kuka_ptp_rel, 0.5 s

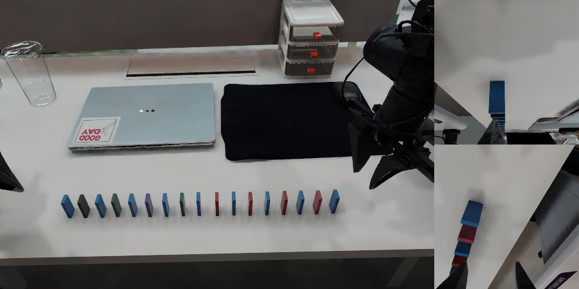R joints 13 88 72 -74 -11 86, 249 -206 121, -7 18 -98, -95 -30 1, 36. L joints 30 116 87 -82 32 -51, 306 372 78, -3 -60 -80, 100 -4 -1, 0. Camera -100 35 520, 74 -2 -68, -5 -100 -3

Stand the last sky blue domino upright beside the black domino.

R: PTP_REL {A1 0.54, A2 -0.01, A3 -0.07, A4 -0.06, A5 0.31, A6 0.33}
R: GRIP(37.4)
L: PTP_REL {A1 0.01, A2 0.12, A3 -0.03, A4 0.14, A5 -0.01, A6 0.01}
